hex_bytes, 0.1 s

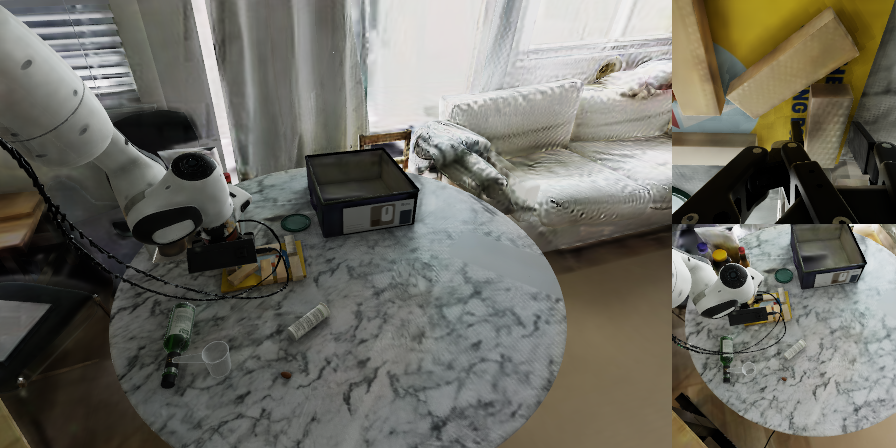R -272 577 688, -8 93 37, -97 0 -23, 39. Camera 602, -1 57 82, 100 2 0

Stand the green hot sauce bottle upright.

7F88017E68008008008EE
